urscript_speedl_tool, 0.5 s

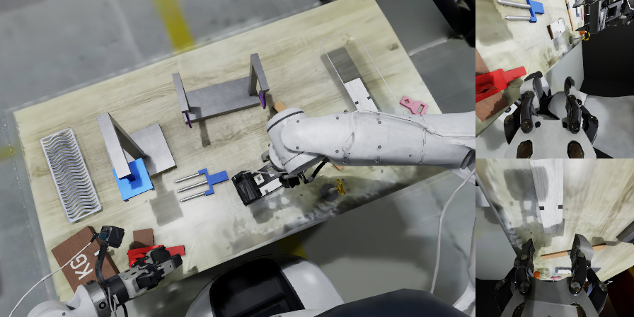R 102 832 197, 0 100 1, -45 -1 89, 73. L -142 789 -7, 75 47 47, 56 -83 -7, 41. Camera 908, 0 96 26, 100 0 0

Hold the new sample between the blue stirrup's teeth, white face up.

speedl(in_tool([0.016, -0.005, 0.013, 0.02, -0.03, -0.09]), a=5) # right
rq_move(100) # right
speedl(in_tool([0.000, 0.000, 0.000, 0.00, 0.00, 0.00]), a=5) # left
rq_move(167) # left
